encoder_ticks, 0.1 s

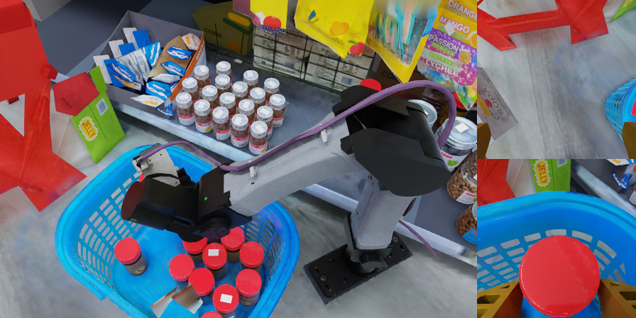R joints 65 95 54 -8 43 39, 271 -1 127, 82 13 -55, 15 -99 -1, 50. L joints 12 77 99 -82 6 12, 279 349 323, 50 -1 -87, -3 -100 -1, 93. Camera -119 20 735, 51 -26 -82, -45 -89 0
2784,3134,2664,1953,2541,2496,50,2180,2922,3169,1110,2119,2182,93

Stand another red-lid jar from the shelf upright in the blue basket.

2768,3208,2623,2129,2528,2462,20,2180,2922,3169,1110,2119,2182,93
